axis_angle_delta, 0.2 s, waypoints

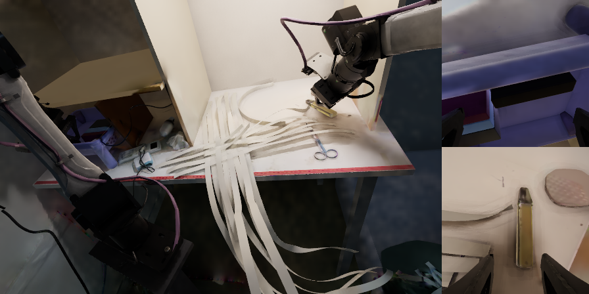R 498 63 71, 51 36 -78, 77 -59 24, 40. L 149 743 128, 26 24 -94, -20 96 19, 90. Camera -88 1 422, 61 47 -63, 44 -87 -23

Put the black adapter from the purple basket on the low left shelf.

right position: 0.0 0.0 0.0; rotation: -0.33 -0.94 -0.03 0.1; gripper: 4.0
left position: 0.0 0.3 0.4; rotation: 0.71 0.08 0.70 0.6
